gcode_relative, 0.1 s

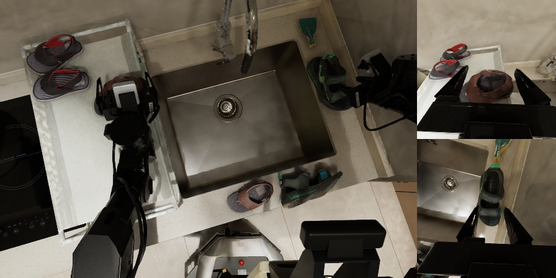R 547 -227 330, 54 21 -82, 42 -90 5, 50. L 517 359 455, 94 27 -22, 23 -96 -17, 94. Camera 295 194 1054, 14 -3 -99, -2 -100 3

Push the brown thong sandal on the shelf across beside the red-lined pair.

T1 G91 G1 X0.0 Y0.0 Z0.0 A0.0 B0.0 C0.0 S50.4
T2 G91 G1 X-1.9 Y8.7 Z-1.5 A-0.1 B-0.2 C-0.2 S93.6
